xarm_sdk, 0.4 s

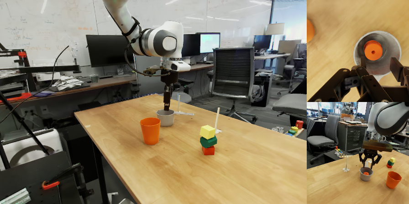R 623 235 88, -8 8 -99, 67 75 1, 45. Camera 198 -342 337, 50 81 -30, 84 -54 -5
arm.set_servo_cartesian([623.5, 234.9, 87.9, 179.6, -6.1, 138.3])
arm.set_gripper_position(436)

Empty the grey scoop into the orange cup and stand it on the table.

arm.set_servo_cartesian([648.4, 210.6, 115.7, 179.6, -24.8, 135.6])
arm.set_gripper_position(499)
